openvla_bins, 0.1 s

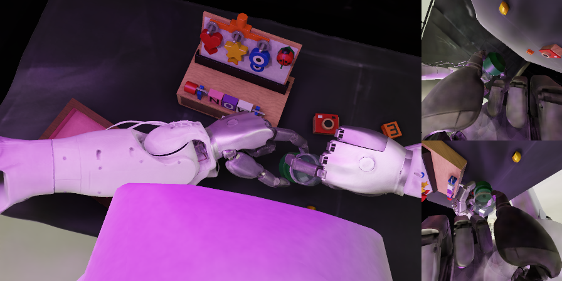R 171 43 620, -26 -2 97, 81 53 23, 52, tips -54 -65 201, -52 -130 200, -26 -77 97, -6 -78 92, 12 -86 82. L 147 49 674, 76 53 37, 52 -84 12, 52, tips -52 67 197, -52 134 198, -27 81 94, -5 83 90, 13 89 80. Camera 794, 0 -28 -96

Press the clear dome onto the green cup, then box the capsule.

128 128 131 130 127 128 24 128 128 128 128 128 128 128 128 128 128 128 128 128 128 128 128 128 128 128 128 128 19 128 128 128 128 128 128 128 128 128 128 128 128 128 128 128
